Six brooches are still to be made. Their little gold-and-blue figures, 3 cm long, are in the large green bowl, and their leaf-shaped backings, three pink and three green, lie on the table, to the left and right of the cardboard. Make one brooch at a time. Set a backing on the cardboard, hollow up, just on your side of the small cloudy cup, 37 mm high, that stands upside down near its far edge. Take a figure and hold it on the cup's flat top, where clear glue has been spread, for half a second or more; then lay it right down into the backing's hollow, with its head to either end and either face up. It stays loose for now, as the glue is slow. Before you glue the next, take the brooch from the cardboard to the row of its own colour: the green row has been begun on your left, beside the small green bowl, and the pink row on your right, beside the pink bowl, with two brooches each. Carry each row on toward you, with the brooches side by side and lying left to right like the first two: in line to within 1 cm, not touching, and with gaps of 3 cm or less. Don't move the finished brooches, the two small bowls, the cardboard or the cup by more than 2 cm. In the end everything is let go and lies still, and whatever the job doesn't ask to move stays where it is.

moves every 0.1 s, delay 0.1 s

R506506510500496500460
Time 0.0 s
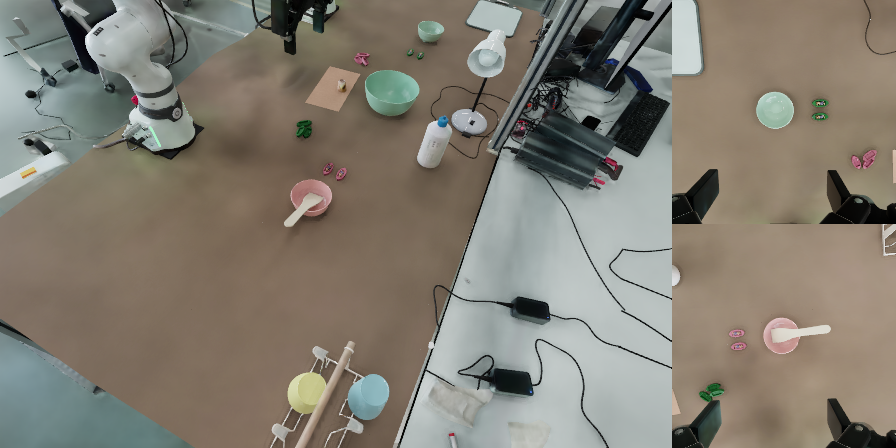C555 R489591421502600501447502415088e389547481 L626597664494600503455500411088e525552711

R512513521500492500460
R519519531500487500460 L495506497500502500460
R523522537500485500463 L490512494499503501460
R523523538499484499479 L485517491498505501460
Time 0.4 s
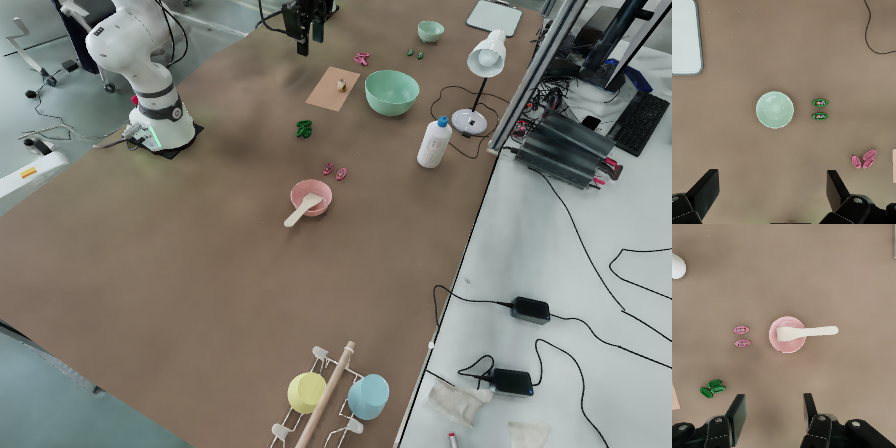C555 R493595426501600501453502412048e389547482 L626597664494600503455500411079e525552711

R516517527499487499487 L486513493498505500469
R515517526499487499500 L479516492497507501485
R515517526499486499500 L473519490496508501493
R518519531499485499500 L467524487496510501500
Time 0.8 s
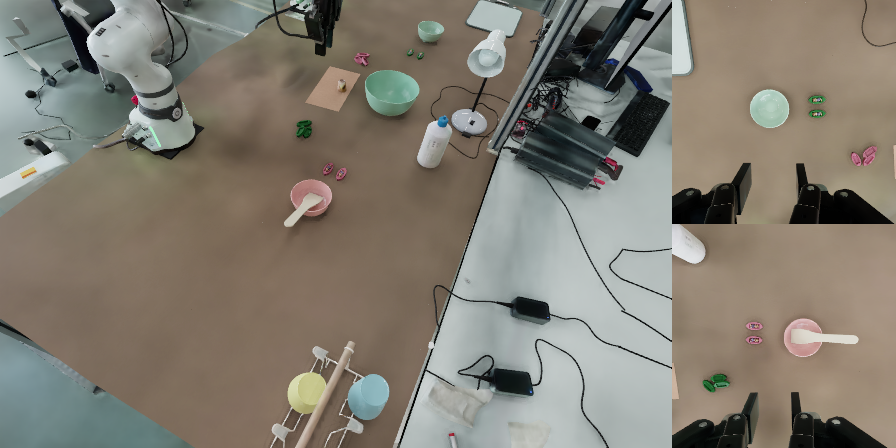C555 R499601436501600501465501406031e390547483 L623603661492600504451499413040e523551711

R515516526500488499500 L471520490496508501500
R517517527500487499500 L469521490496509501500
R519518528500486499500 L468523489495510501500
R522520532500484499500 L466527487495511501500
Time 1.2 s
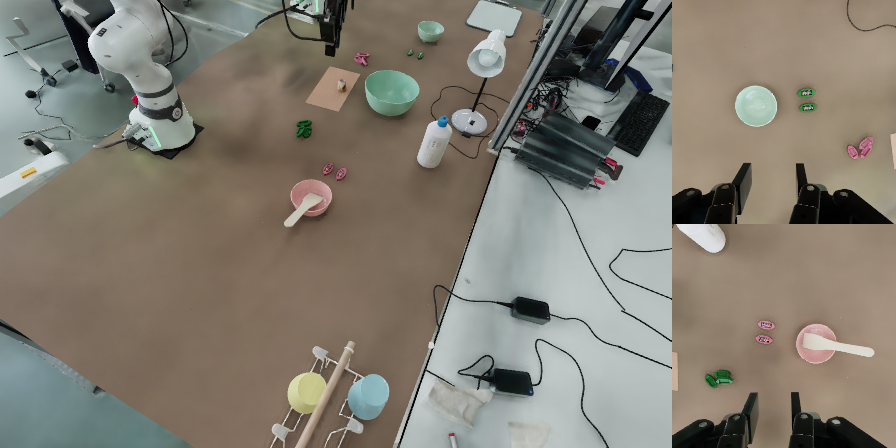C555 R504606445501600501477501403031e391547484 L616611657490599502445496417040e519550712

R518517527500487499500 L471521490496508500500
R518517528500487499500 L470522490496508501500
R519518529500486498500 L468523489495509501500
R521520532500485498500 L466526487495511501500
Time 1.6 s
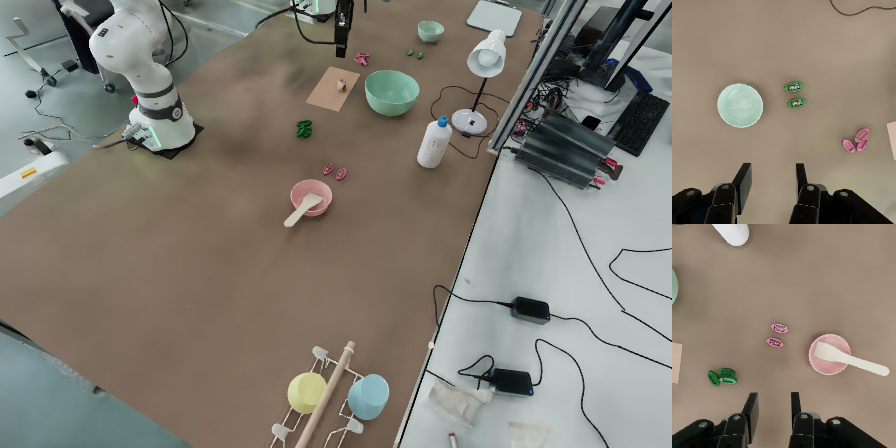C555 R509611454500600501489501401031e394548485 L609619653488599501438494422040e514548714

R517516526500488499500 L472520490495509501500
R518517528500487499500 L470521489495509501500
R520518529500486499500 L470522488495509501500
R523520533500484499500 L467526486495510501500
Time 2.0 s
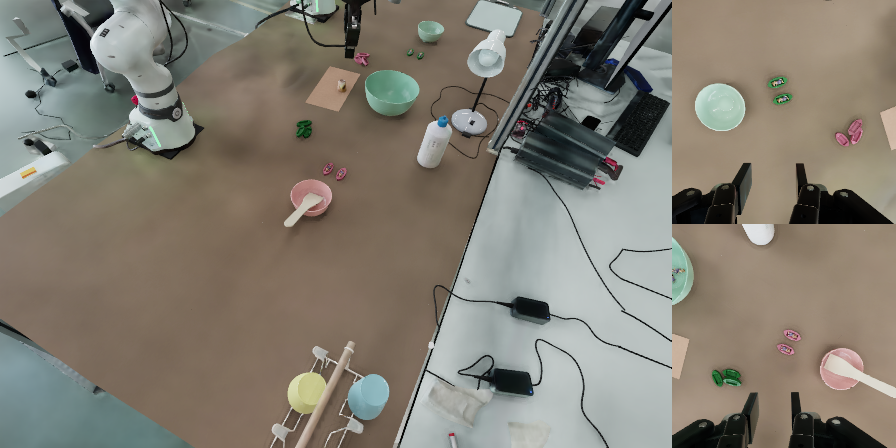C555 R514617463500600501502501400031e397548486 L602627649486599500432490427040e511547715

R518516526500487499500 L472520490496508500500
R519517527500487499500 L471521489495509500500
R521517528500486499500 L470521489495509501500
R523518532500485499500 L468524487494510501500
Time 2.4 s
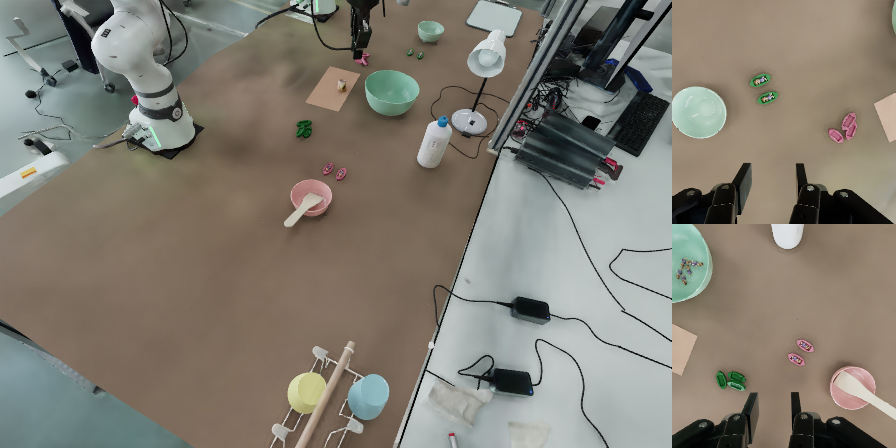C555 R520623472500600501515501401031e401549487 L595636645484599499427487433040e509547715

R520514526499487499500 L473519490495508501500
R522515526499487499500 L473520489495508501500
R524514527499486499500 L471521489495509501500
R527516530499484499500 L469524486495510501500
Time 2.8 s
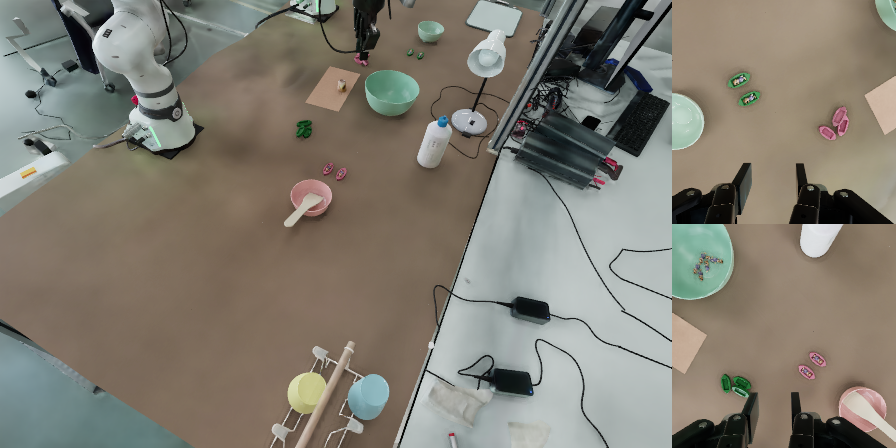C555 R524629482500600502527502404031e405551488 L588644642482598498422484440040e508547715

R524512523499487499500 L473519489495508500500
R526514524498487499500 L473520489495509500500
R527514525498486499500 L472521488495509501500
R529516529498484499500 L469524487495510501500
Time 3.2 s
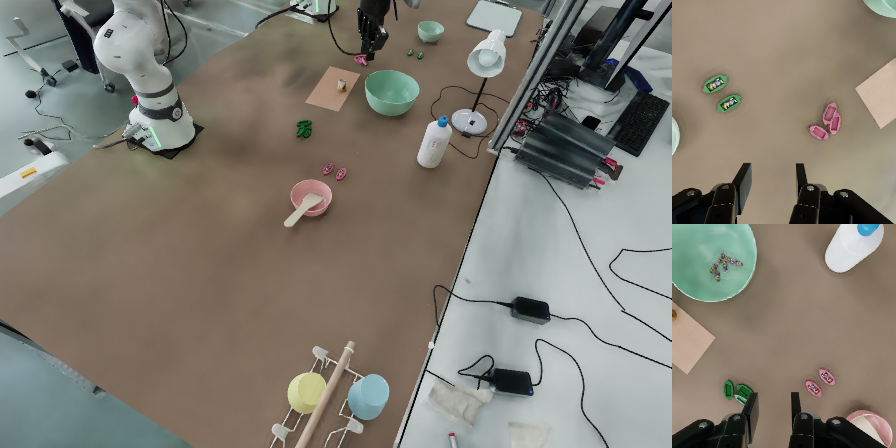C555 R529634491500600503539503408031e410553489 L580652638480598497417481447040e507547714

R525512524498487499500 L475518490495508501500
R527514525498487499500 L474520488495508501500
R528514526499486498500 L474522487495509501500
R530516530499484498500 L471527485495510502500
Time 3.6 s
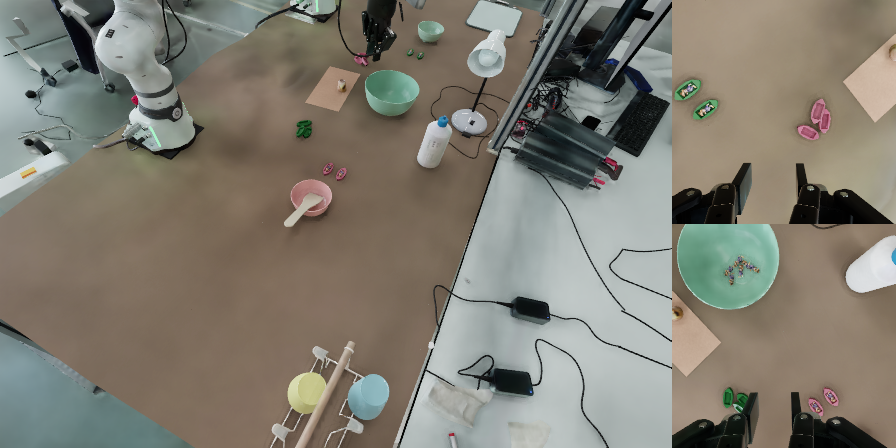C555 R535640500499600502550502413031e416556490 L573659634478597496414479454040e507547714

R526513524499487499500 L477522487496508502500
R527514525498487499500 L477525486496508502500
R528515527498486499500 L477527484496509502500
R530517532499484499500 L474531481495510502500
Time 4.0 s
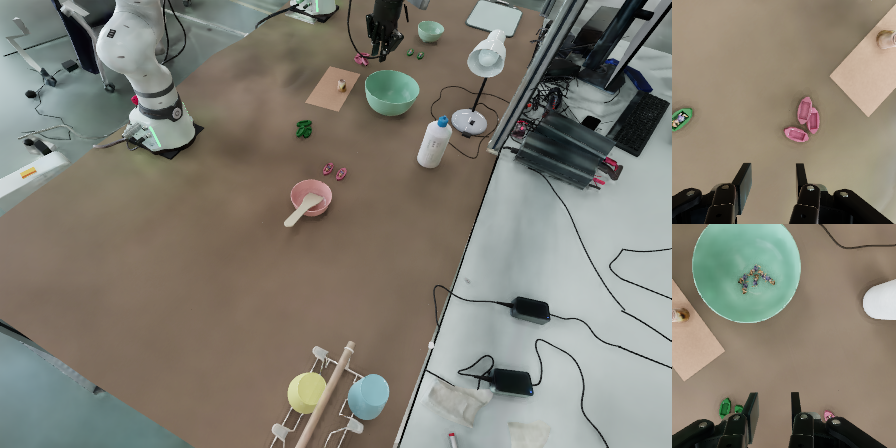C555 R540645508499600502560502420031e423560491 L565666631476597496411476462040e507547712

R526513526499487499500 L478525484496508502500
R527514527499486499500 L477526484496508502500
R529514527499486498500 L477527484496509502500
R530516531499484498500 L474530482495510502500
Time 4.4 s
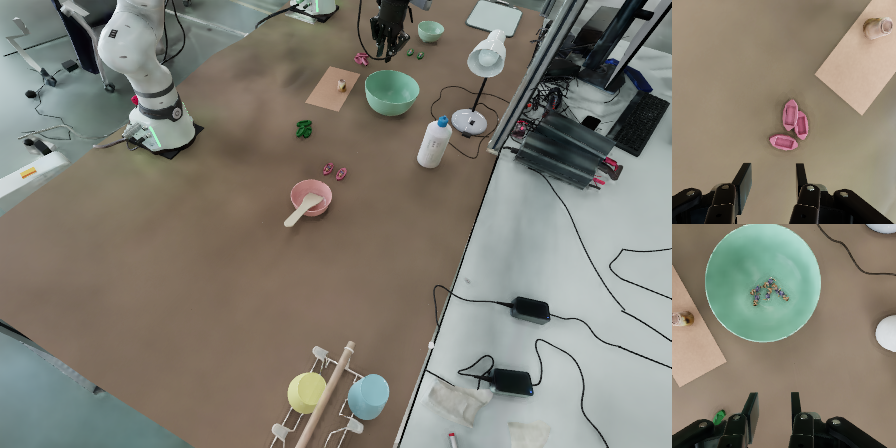C555 R546651517499600502570502429031e429566494 L558674627474596496408474470040e509548709

R526513525499487499500 L479525486496508502500
R526515527499487499500 L483530488496506502500
R527517528499486499500 L486534489497505502500
R528520531499484500500 L487539489497505502500
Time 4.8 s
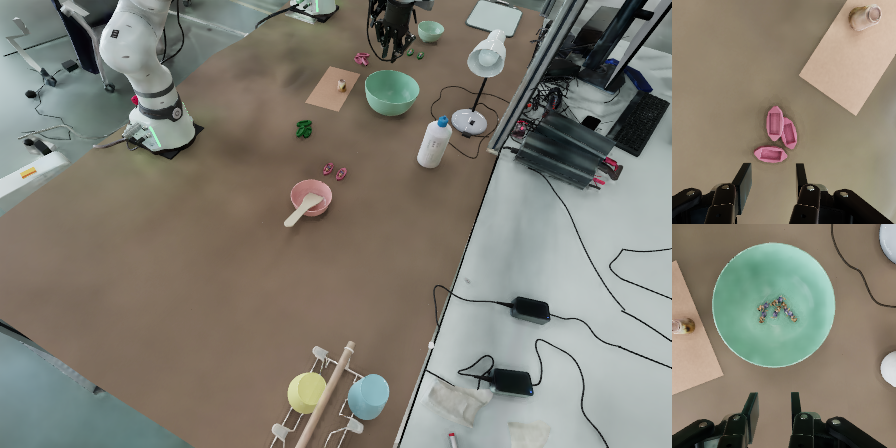C555 R551656526500600501579501438031e436572497 L552683624472596496407471477040e512549705

R523515524499487500500 L489533491497505502500
R521521522499489500500 L493531493497503501500
R520526519499490500500 L498530495498502501500
R519531519499489500500 L500530497
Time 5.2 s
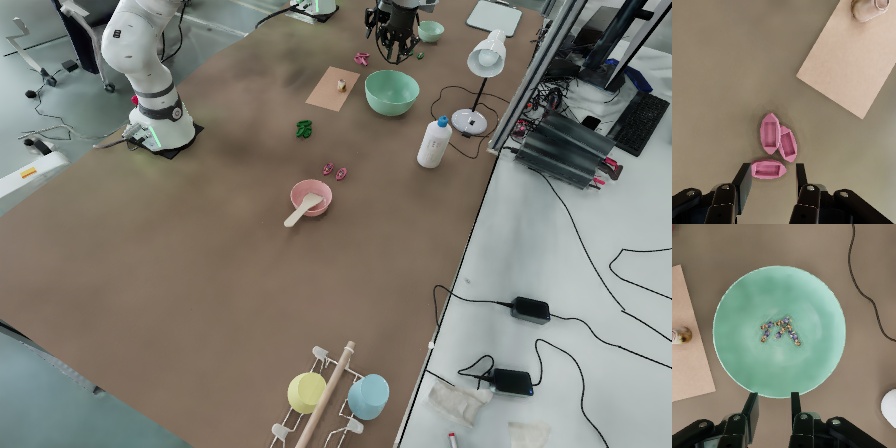C555 R557664535500600501585501448031e442581500 L549693622470595496407470481040e516552700

R517524515499491500500 L500524497
R515525512499494500500 L499519496
R513523508499496499500 L499514496
R511521505499497499500 L500510495
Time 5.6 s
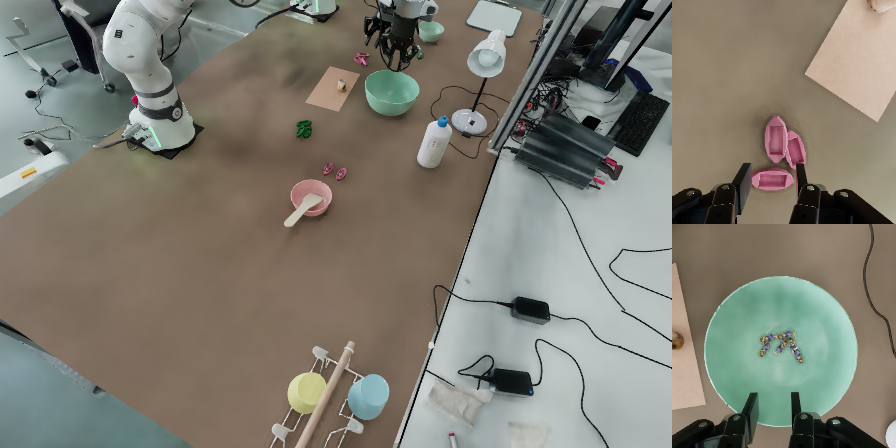C555 R560673539499600501589502454031e447589503 L549700622470595496407470481040e520554696

R510518503 L499509495
R510515503 L499507495
R510508502 L499505495
R509506502499498498500 L499505495
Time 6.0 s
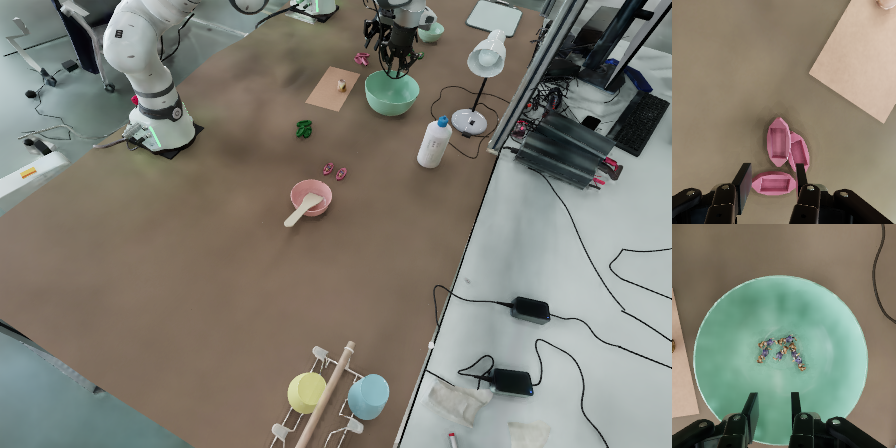C555 R560680540498600501589503454031e448592504 L549703623470595496407470481040e522555695

R509505501499498498500 L498505494
R509506501499498498500 L498506494
R509507501499498498500 L497506494
R508508500499498498500 L497507495
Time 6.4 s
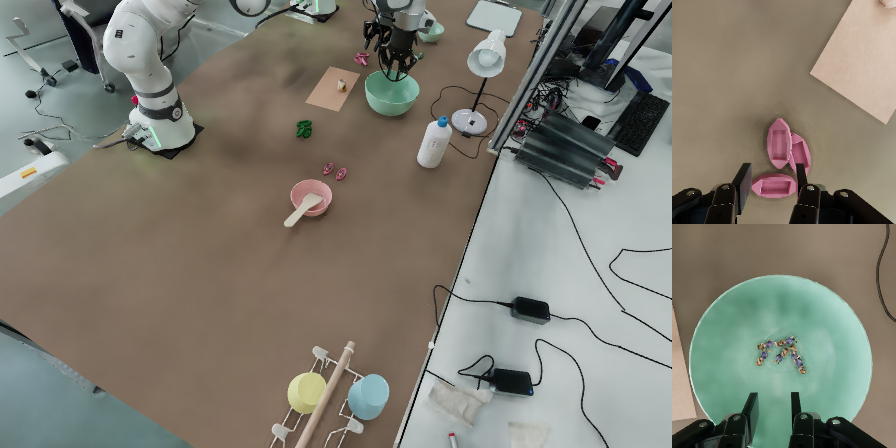C555 R560682541497600501589503454031e449594504 L549704622470595496407470481040e522556694

R508507500499498497500 L497506495
R508504500499498497500 L498504495
R507501500 L499503495
R506499499 L499502495
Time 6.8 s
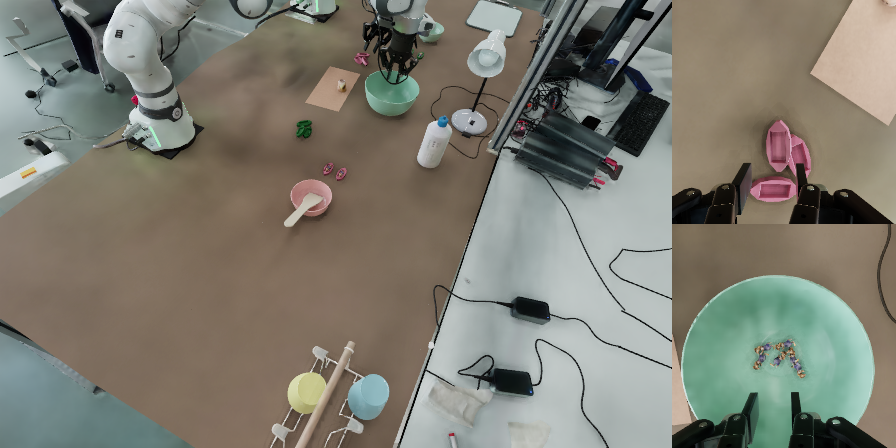C555 R561685541498600501589502455031e450595504 L548705622470595496407470481040e523556694

R505499499 L499501495
R505499499 L499501495
R505499499 L499501496
R504499500 L500501498
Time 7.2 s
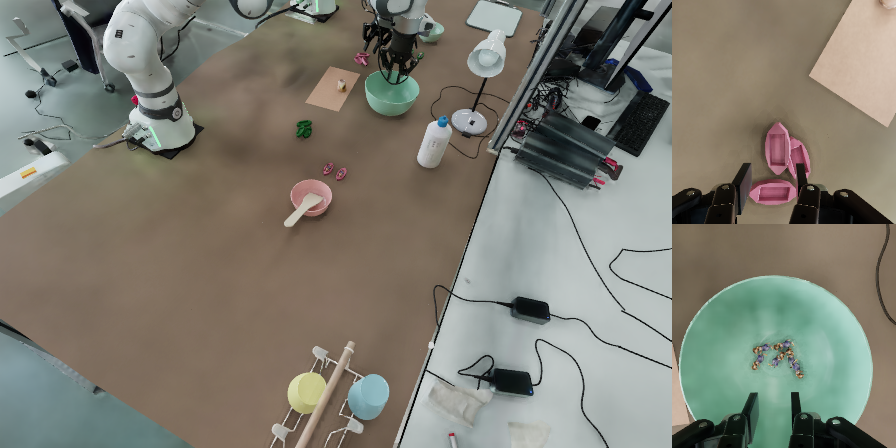C555 R562685541499600501589501455031e450595504 L548705621470595495407469482040e523556693

R503499500
R502499500
hold
hold
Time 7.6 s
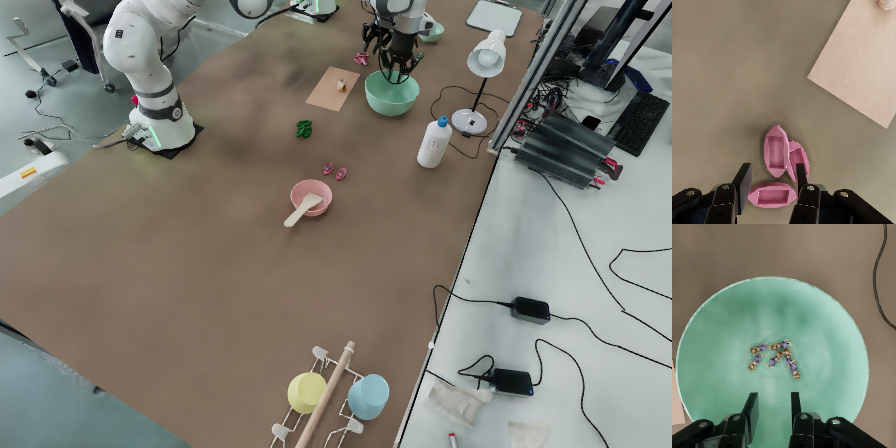C555 R562684541500600500590500456031e450595504 L548706621470595495406469482040e523556693

R503509498502496499500 L499507498498499503492
R504519495504492498500 L497514495497498506492
R505533491506487496500 L497518495497497506492
R503541488507485496500 L499518495497498506500
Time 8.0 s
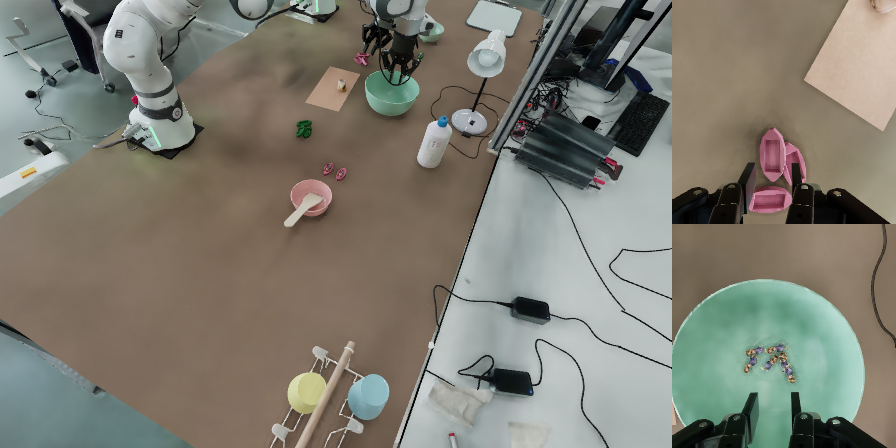C555 R564687540502600501592498461031e450596503 L547707620467594492408466482032e524557692

R498538489507486497500 L501514495498498504500
R495531492506488498500 L501510495498499503500
R494524495506490499500 L500506495
R494518498505491499500 L499504495
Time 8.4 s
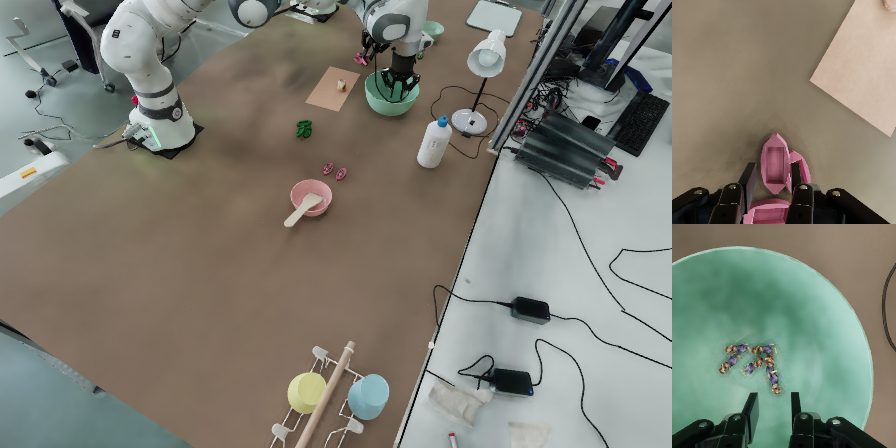C555 R567698536506600507597496475031e451598499 L546712620464593490409463481032e527560690

R494515499504492499500 L499503496
R495513499504494499500 L499502496
R494509499503496500500 L500501497
R494508499503497500500 L500501497
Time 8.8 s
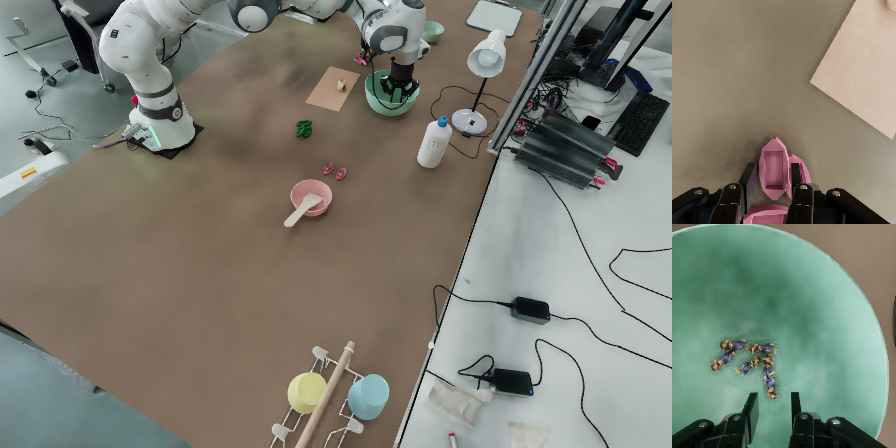C555 R567703535508599510598494483031e452599497 L546713620464593490409462481032e528561689

R494507499503497500500 L501501497
R494508499503496500500 L500501497
R494510499504496500500 L500501497
R494509499503497500500 L500501497
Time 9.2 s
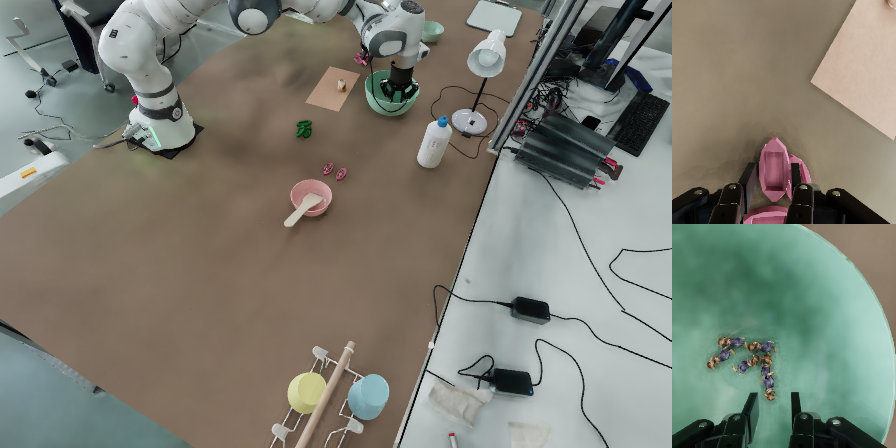C555 R568705535508599512599493487031e453600496 L545714620464593490409463481032e528561689

R494506500503498501500 L500501497
R493503501 L501500497
R493501502 L501499497
R494500502 L501499497
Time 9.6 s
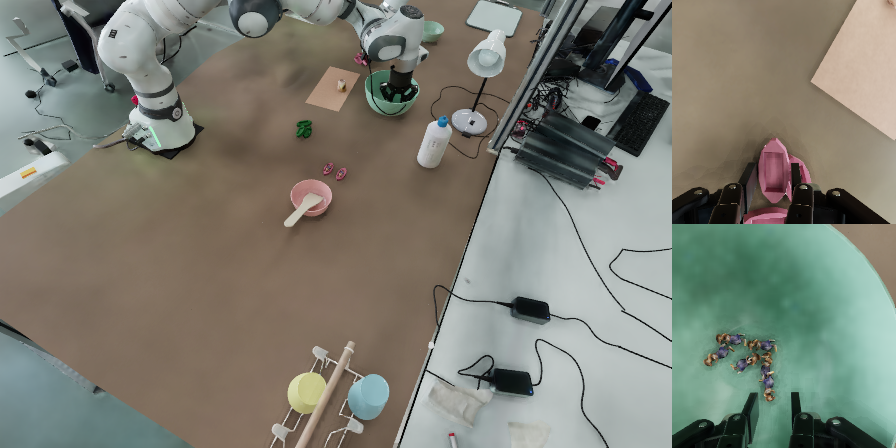C555 R568707534508599513599493489031e453601495 L545715620464593490409462481032e529561688

R494500501 L501499497
R494500500 L501499498
R495500499
R496500499
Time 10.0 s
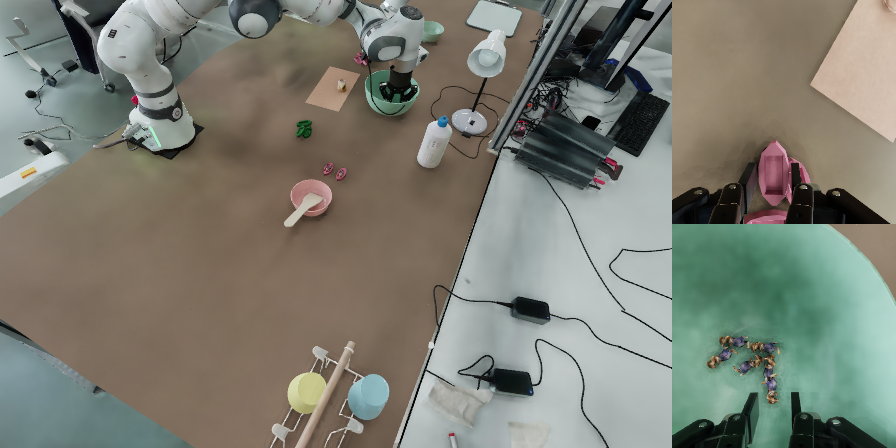C555 R567707535508599514599494489031e453600494 L545714619463592489409462481032e529561689

R498499500
R498498500
R499497500
R499497500
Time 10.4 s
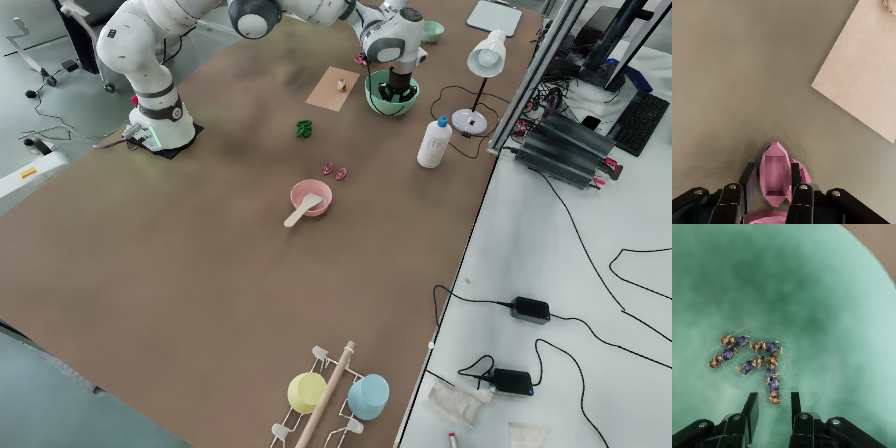C555 R566708535507599515599494489031e453600494 L546714619463592489410462481032e530561689

R499497499
R499498499
hold
hold
hold
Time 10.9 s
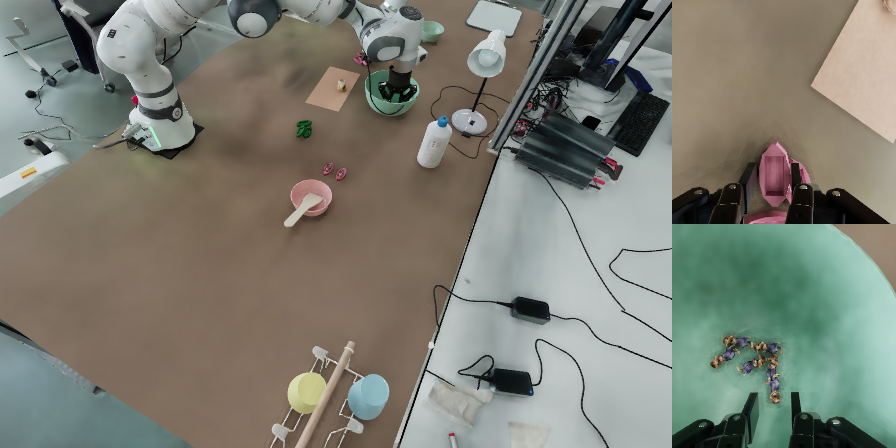C555 R566707535508599515599494489031e453600494 L546714619463592489410462481032e530561689

hold
hold
L499501500
L500502500
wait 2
L500501500501500500468
L500501500501500500468
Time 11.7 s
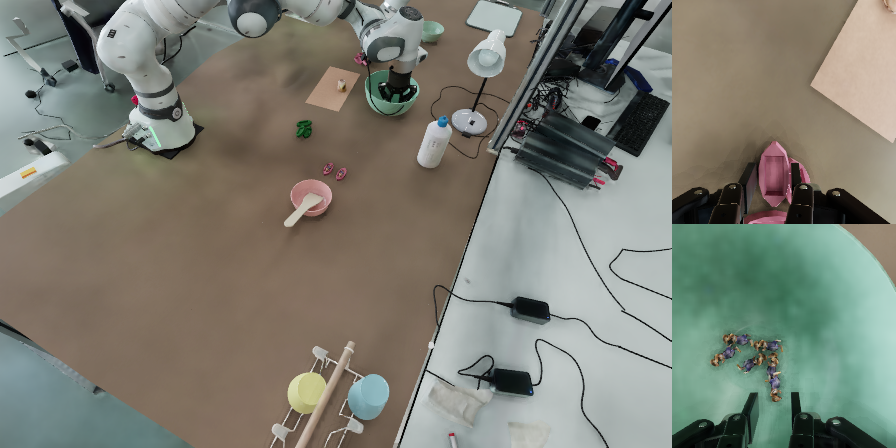C555 R566707535507599515599494489031e453600493 L545714619463592489410461481032e530561689

L500501500501500500469
L500501500500500500475
L500501500500500500475
L500501500500500500475
L499491499500500499490
L497480498500501499490
L492479494500507495490
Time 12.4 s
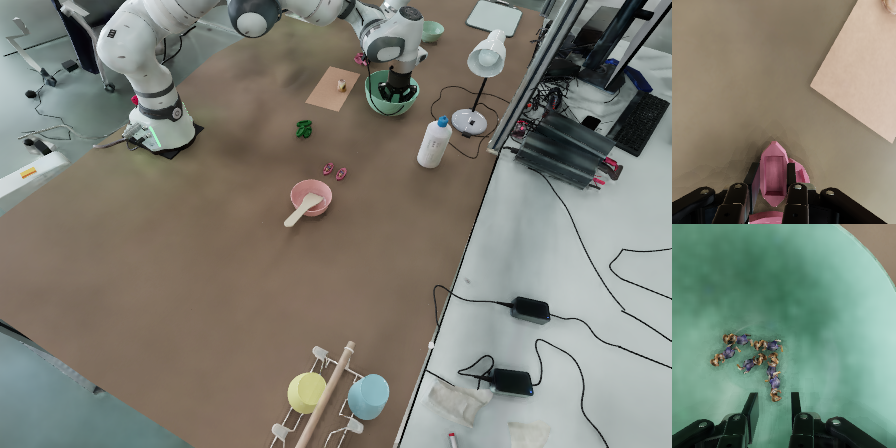C555 R566707535507599515599494489031e453600493 L545714619462592489410461481025e529561689

L487479492500514491490
L482482490500518487490
L479486489500519486490
L479489490500519484490
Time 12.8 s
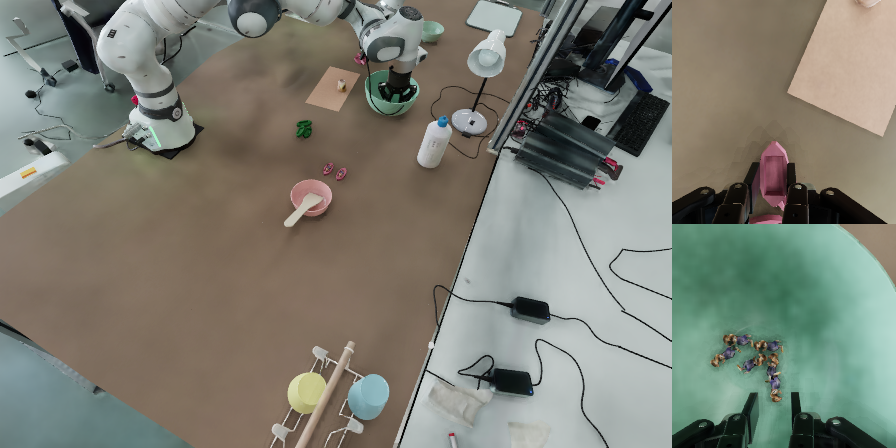C555 R566707535507599515599494489031e453600494 L542711615467594494406467495025e526560688

L481491492499520484490
L482492494499520484490
L483492495498519484490
L484491496498519484490
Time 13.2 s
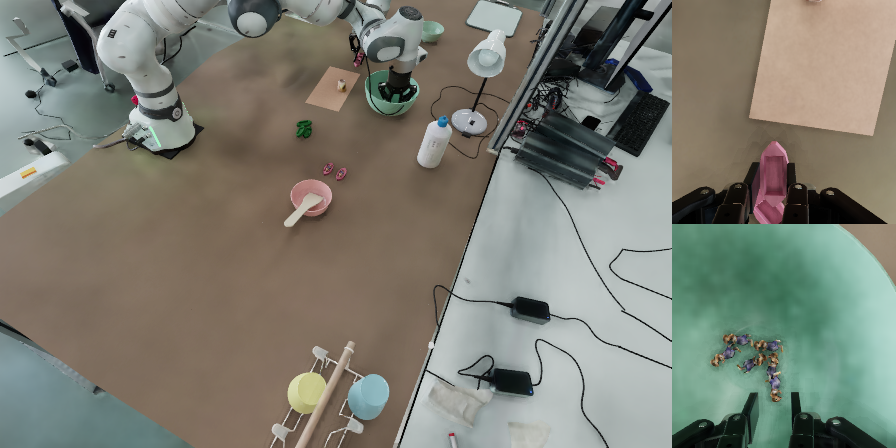C555 R566707535507599515599494489031e453600494 L536711610479598500404480518025e521560685

L484491496498519484490
L480490492498518485490
L476489489497516487490
L469489483497510491490
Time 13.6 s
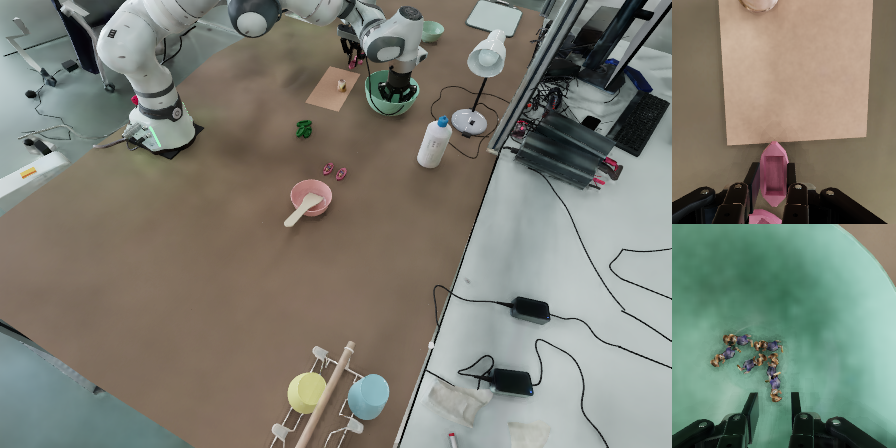C555 R566707535507599515599494489031e453600494 L530712606493600502408493538025e516560682

L466489479497504494490
L465490476498501496490
R500501500497500501493 L470491468498500497490
R500502501494500503493 L473493463
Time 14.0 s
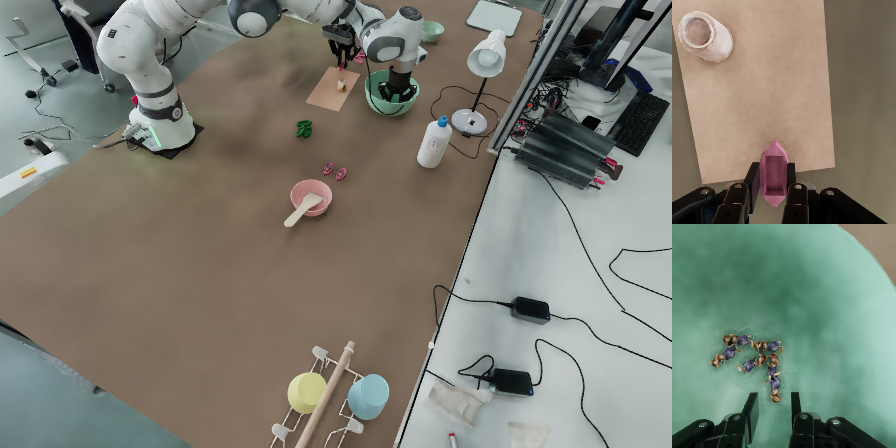C555 R566707535507599515599494489030e453600494 L519710600498600501411498545025e511560680

R501503501492500504493 L475497460
R503504502491501505500 L477500457
R506506501491501504500 L479502459
R509510499491501503500 L482502462
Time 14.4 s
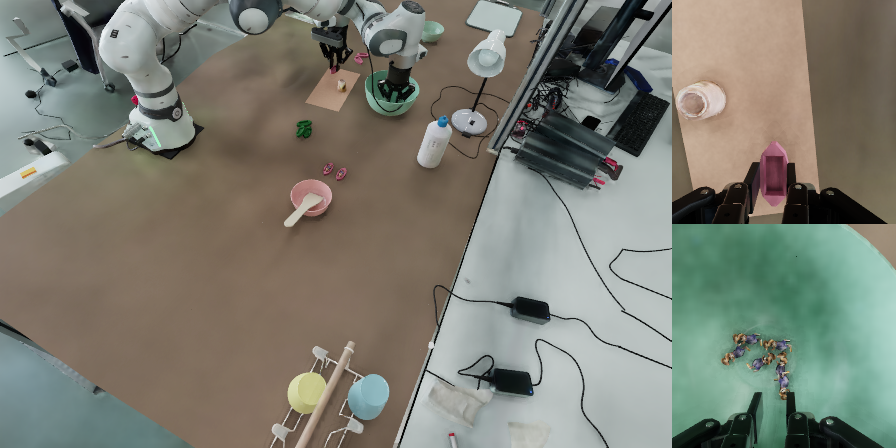C555 R564706535502600509599498490023e453601497 L511709590499600500411499545025e509562676

R510513497492500502500 L486501468
R511515496494500501500 L489504474
R510516495495501500500 L491506480
R510516494496501500500 L493507484
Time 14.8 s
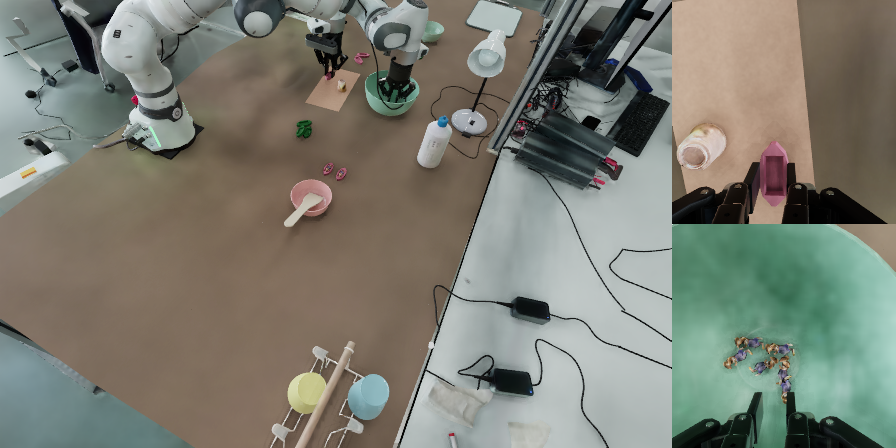C555 R564707537499600503600501490023e454605501 L507710581499600501411499545025e508567671

R509514494497501499500 L494506487
R508512494497501499500 L495504489
R507513494497501499500 L496504491
R507513494497501499500 L497505494
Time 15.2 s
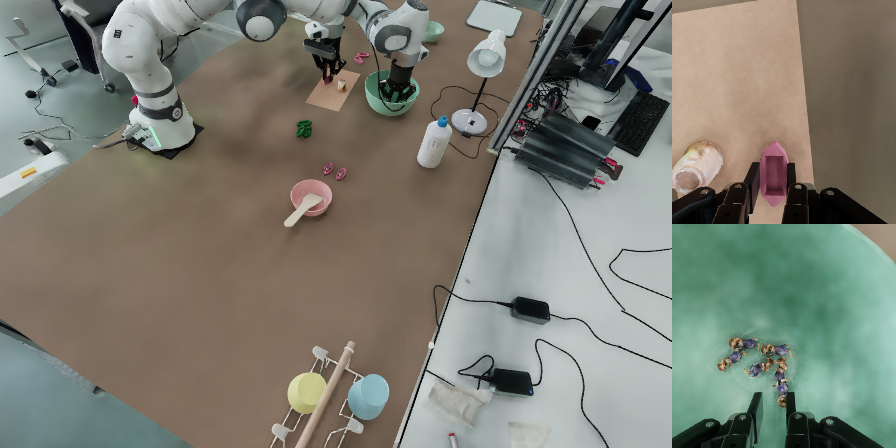C555 R565708536499600503599501490023e454607502 L505713578499600501411499545025e508569668

R507515495497501499500 L498506495
R507515495497501499500 L499505496
R507513495497500499500 L499502496
R507511495497500499500 L499500495
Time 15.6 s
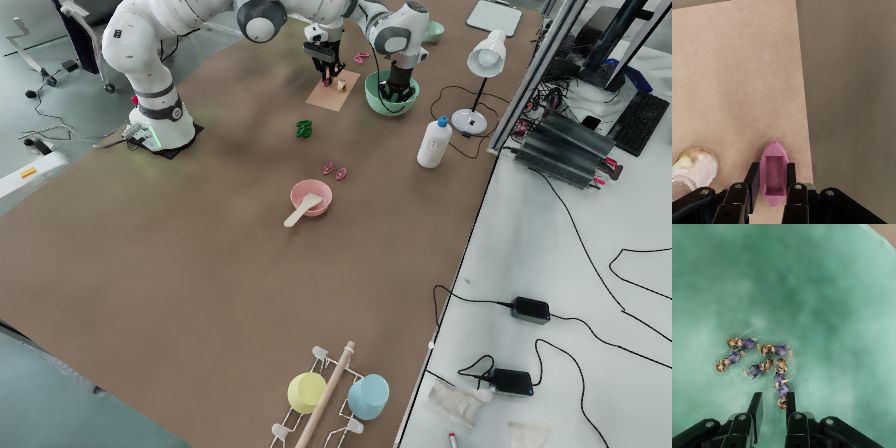C555 R565710536498600502599502490023e454608502 L505715578499600502411498545025e509571666

R507509495497500499500 L499499495
R507509495 L499499495
R507509495 L499499495
R506508496 L499499495
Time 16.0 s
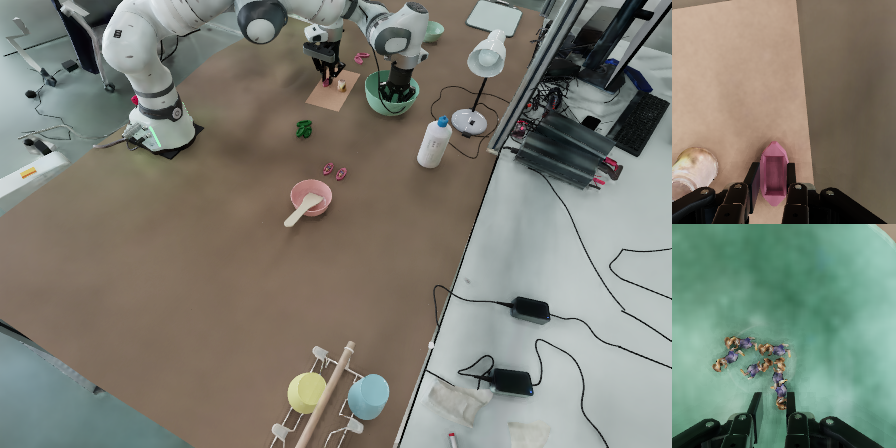C555 R565711536499600501600501490023e455610502 L505715578499600502411498545025e509571666

R504506498 L499499496
R503502500 L499499497
L500499498
hold
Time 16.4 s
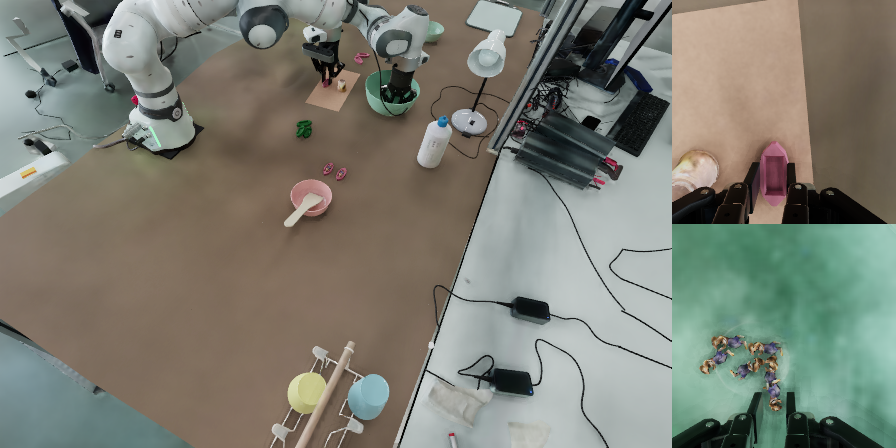C555 R567712535499600499599501490023e455613503 L504715577500600501410500544025e508571666

hold
hold
hold
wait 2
L500500501500500500514
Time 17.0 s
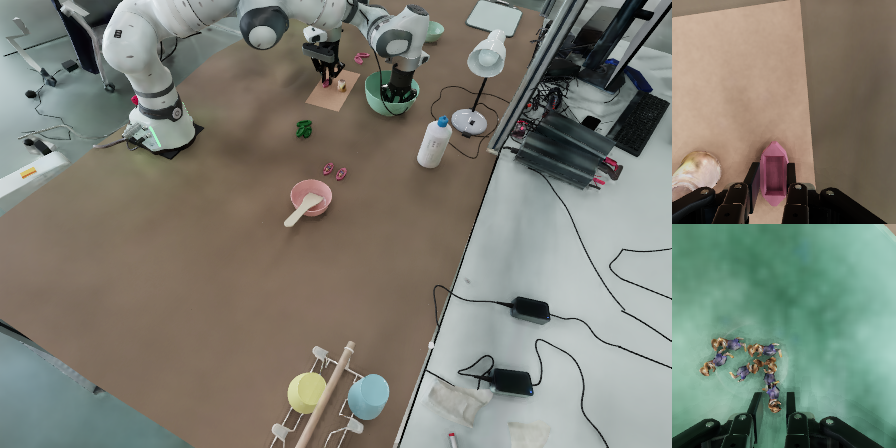C555 R567713535499600499599501490023e455613503 L505715577500600500410500544025e508571666

L500500501500500500512
L500500501500500500512
L500500501500500500507
R499500500500500500477 L500488501
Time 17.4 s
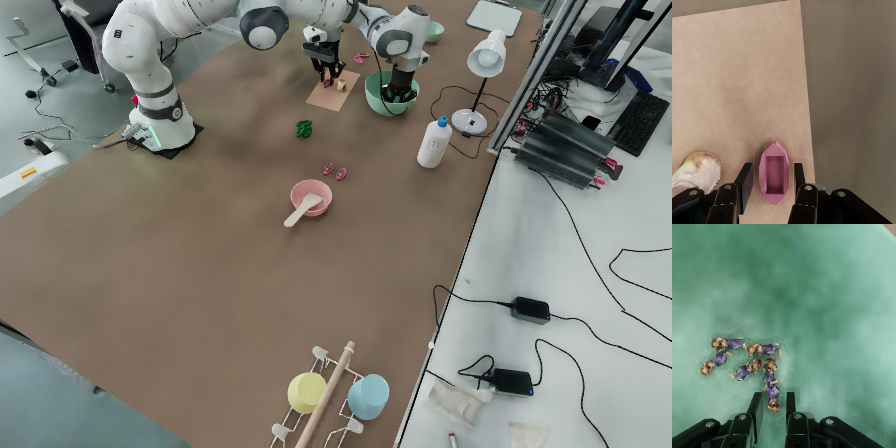C555 R567712535499600500599501490023e455613503 L505715577500600500410500544037e508571666

R499500500500500500477 L500476501
R499500500500500500479 L510467509
R499500500500500500489 L519461518
R499500500500500500489 L522463525
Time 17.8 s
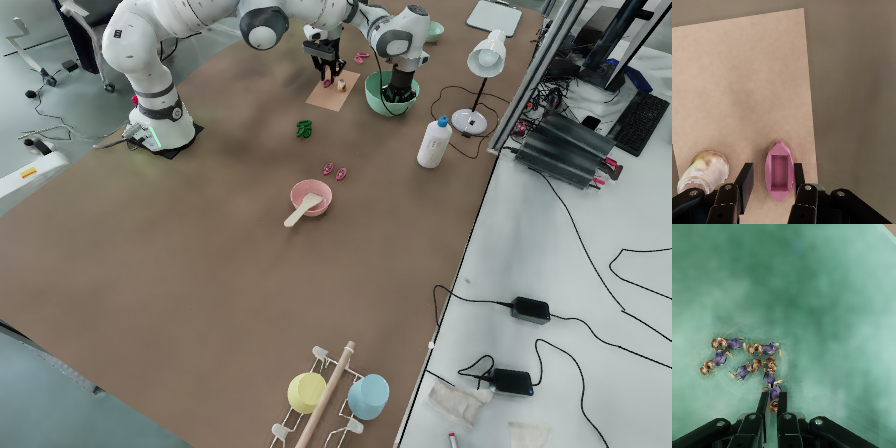C555 R567712535499600500599501490011e455613503 L506711575501600499410501544037e508569667

R499500500500500500489 L528469535
L530475541502501502500
L530479544502501503500
L530480545502501503500
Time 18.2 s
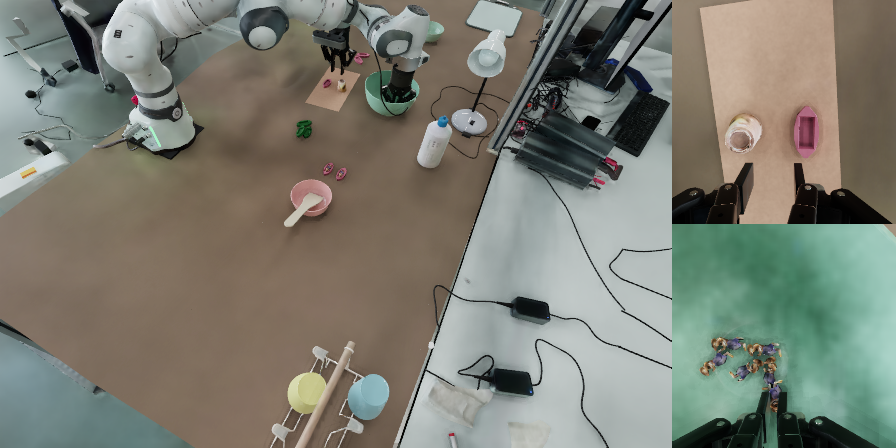C555 R567712535499600500599501490011e455613503 L516704581503600499410503543037e510564674

L529480544501502503500
L527480542501502503500
R499492500 L527480541500502503500
R499485500 L528480541500502503500
